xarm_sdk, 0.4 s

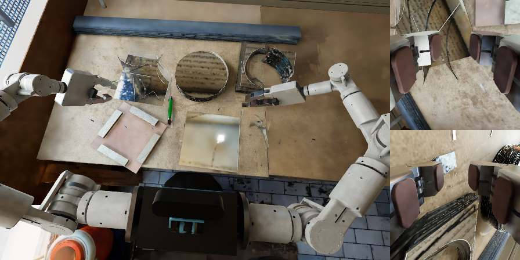R 614 -293 30, 8 73 -68, 11 67 74, 50. L 558 475 132, 44 -27 -86, -73 45 -51, 51. Camera 68 -9 1088, 31 2 -95, 8 -100 1
right.set_servo_cartesian([613.7, -293.2, 30.4, 132.6, -1.3, 172.3])
right.set_gripper_position(420)
left.set_servo_cartesian([557.6, 474.6, 132.3, -149.1, 0.3, -121.6])
left.set_gripper_position(427)

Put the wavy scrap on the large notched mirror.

right.set_servo_cartesian([607.4, -318.1, 30.9, 132.6, -1.2, 171.3])
right.set_gripper_position(423)
left.set_servo_cartesian([553.9, 476.5, 127.2, -149.3, 0.0, -121.6])
left.set_gripper_position(426)
